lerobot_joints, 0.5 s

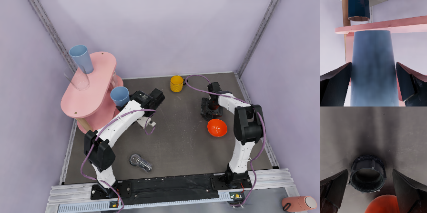R joints 5 112 77 -38 5 16, 389 -279 23, 28 -5 -96, -20 -98 0, 75. L joints -41 103 100 -85 -50 93, 358 204 261, 51 56 -65, -74 68 0, 73. Camera -138 42 972, 55 -2 -84, -7 -100 -2
{"right_j1.pos": 4.7, "right_j2.pos": 112.0, "right_j3.pos": 76.7, "right_j4.pos": -38.0, "right_j5.pos": 4.6, "right_j6.pos": 15.6, "right_grip.pos": 84, "left_j1.pos": -41.1, "left_j2.pos": 103.0, "left_j3.pos": 99.8, "left_j4.pos": -84.7, "left_j5.pos": -49.8, "left_j6.pos": 93.2, "left_grip.pos": 82}

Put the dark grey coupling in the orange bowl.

{"right_j1.pos": 5.1, "right_j2.pos": 112.2, "right_j3.pos": 78.2, "right_j4.pos": -39.0, "right_j5.pos": 4.9, "right_j6.pos": 15.3, "right_grip.pos": 84, "left_j1.pos": -41.3, "left_j2.pos": 102.9, "left_j3.pos": 100.5, "left_j4.pos": -86.1, "left_j5.pos": -50.1, "left_j6.pos": 93.5, "left_grip.pos": 36}
